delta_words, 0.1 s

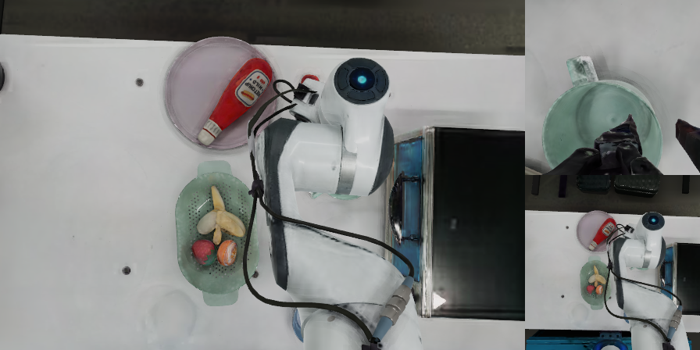R 165 930 93, 4 99 -12, -30 12 94, 34. Camera 1058, 3 100 4, 100 -3 0

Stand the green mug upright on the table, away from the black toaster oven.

R right 8 down 1 away 8 ccw 1 open 1
